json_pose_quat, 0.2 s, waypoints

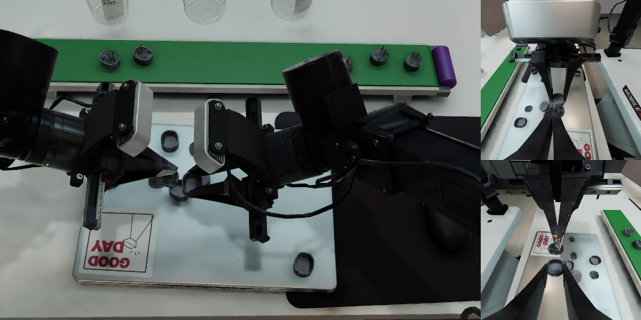R 305 7 115, 0 84 -54, 100 0 0, 27. L 309 44 142, 1 -87 -48, -100 0 -1, 1. Camera -2 -4 724, 48 -5 -87, -2 -100 5
{"right": {"position": [0.305, 0.007, 0.115], "rotation": [0.338, -0.620, -0.621, -0.341], "gripper": 0.027}, "left": {"position": [0.309, 0.044, 0.142], "rotation": [0.356, 0.608, -0.611, 0.362], "gripper": 0.001}}

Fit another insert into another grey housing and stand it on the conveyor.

{"right": {"position": [0.306, 0.008, 0.116], "rotation": [0.338, -0.619, -0.621, -0.341], "gripper": 0.000}, "left": {"position": [0.309, 0.035, 0.140], "rotation": [0.378, 0.597, -0.597, 0.380], "gripper": 0.000}}
